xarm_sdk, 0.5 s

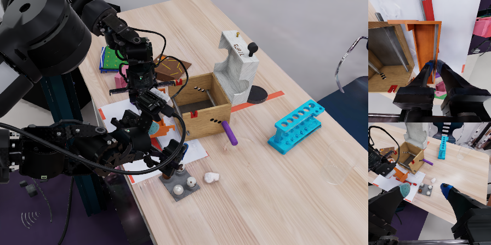R 162 -199 218, 74 34 -58, 41 -91 -1, 69. L 189 38 66, 2 -1 -100, -97 23 -2, 6. Camera -18 -644 771, 29 62 -73, 91 -43 0
right.set_servo_cartesian([161.7, -198.7, 218.1, -179.4, -54.8, 23.8])
right.set_gripper_position(620)
left.set_servo_cartesian([189.0, 38.4, 65.5, -178.7, -0.5, -103.5])
left.set_gripper_position(53)

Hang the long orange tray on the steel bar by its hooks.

right.set_servo_cartesian([161.8, -198.8, 218.1, -179.3, -54.8, 23.8])
right.set_gripper_position(630)
left.set_servo_cartesian([188.8, 36.3, 63.5, -178.7, -0.6, -103.4])
left.set_gripper_position(0)
